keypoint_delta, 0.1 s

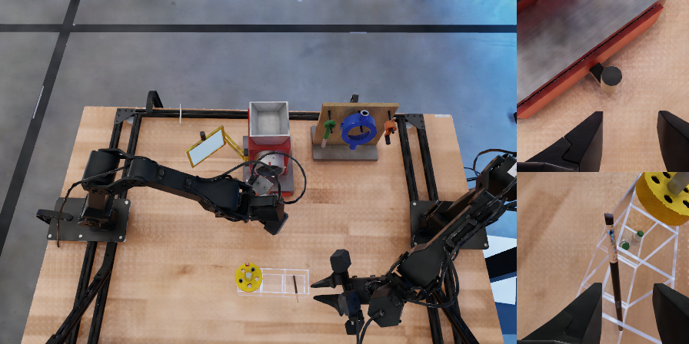R 138 897 112, -85 53 5, -23 -44 87, 23. L 13 944 345, 36 85 38, 78 -5 -62, 26. Camera 1022, 0 91 43, 100 0 0

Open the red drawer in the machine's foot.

R500500500501502496499498504 L515503505479504518480500503
